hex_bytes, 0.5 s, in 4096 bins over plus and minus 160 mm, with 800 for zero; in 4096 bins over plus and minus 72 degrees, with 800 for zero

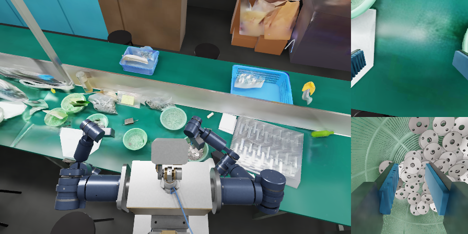R 138 1242 550, 2 100 -5, 51 -5 -86, 28. L -431 1159 572, 1 96 27, 100 -1 -1, 92. Camera 1285, 1 85 53, 100 -1 0

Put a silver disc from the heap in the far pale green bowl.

82E81588C802801800B5880080080080080080000F
